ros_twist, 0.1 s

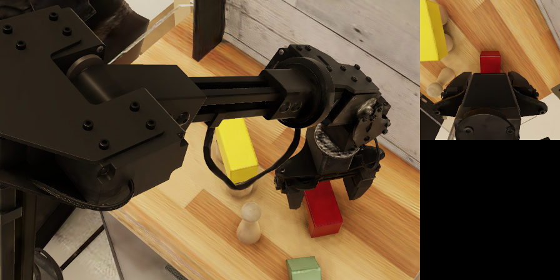R 311 -81 49, 0 0 -100, 77 -64 0, 50. Camera 15 -179 637, 40 32 -86, 63 -78 0

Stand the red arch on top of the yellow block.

twist: {linear: {x: -0.001, y: 0.000, z: -0.063}, angular: {x: 0.00, y: 0.00, z: 0.00}}
gripper: {position: 0.050}
